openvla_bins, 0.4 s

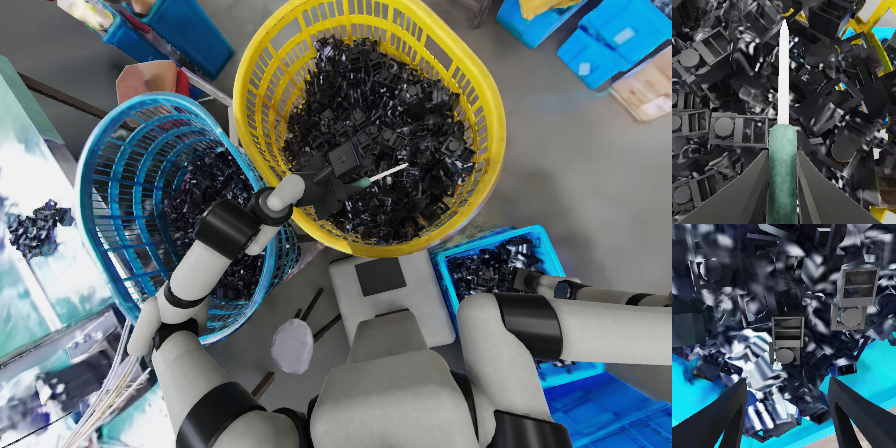R 629 185 784, 20 5 98, -94 -26 21, 51. L 39 -78 447, 78 -17 60, 33 93 -17, 18. Camera 1256, -20 -5 -98

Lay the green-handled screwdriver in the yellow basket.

128 128 128 128 128 128 149 164 134 152 134 132 141 0
